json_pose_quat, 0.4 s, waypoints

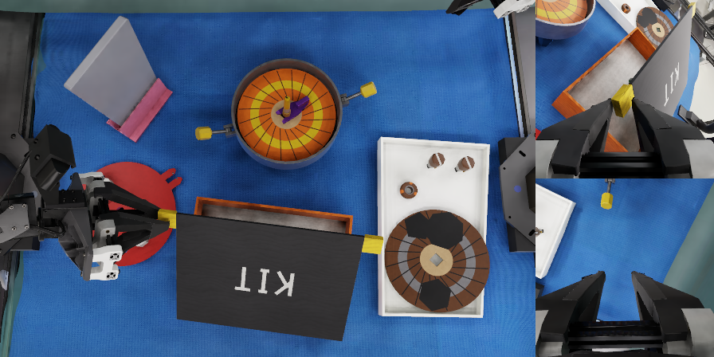R 217 -224 244, -11 27 -96, 91 41 0, 25. L -62 146 186, 12 -87 -48, -73 -41 55, 17. Camera -141 -7 792, 21 2 -98, 1 -100 -2
{"right": {"position": [0.217, -0.224, 0.244], "rotation": [0.122, -0.538, -0.830, -0.081], "gripper": 0.025}, "left": {"position": [-0.062, 0.146, 0.186], "rotation": [0.442, 0.800, -0.319, 0.250], "gripper": 0.017}}

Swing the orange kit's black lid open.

{"right": {"position": [0.216, -0.224, 0.244], "rotation": [0.123, -0.536, -0.831, -0.082], "gripper": 0.026}, "left": {"position": [-0.107, 0.147, 0.220], "rotation": [0.401, 0.740, -0.441, 0.312]}}
